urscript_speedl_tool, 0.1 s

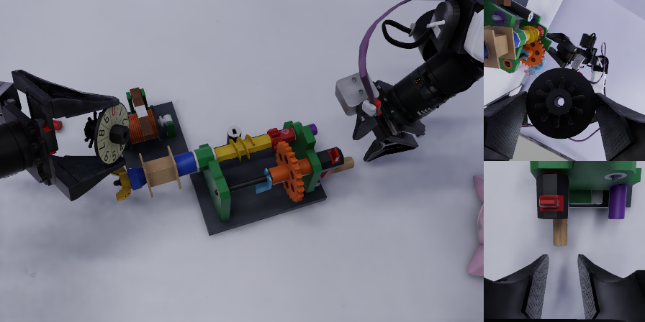R 214 624 365, -60 77 -20, -34 -2 94, 32. L -134 508 306, 75 32 58, -1 -87 49, 75. Camera 706, 5 88 47, 100 -5 0

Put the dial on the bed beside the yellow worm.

speedl(in_tool([0.000, 0.000, 0.000, 0.00, 0.00, 0.00]), a=5) # right
rq_move(162) # right
speedl(in_tool([0.000, 0.000, 0.000, 0.04, -0.03, 0.00]), a=5) # left
rq_move(155) # left
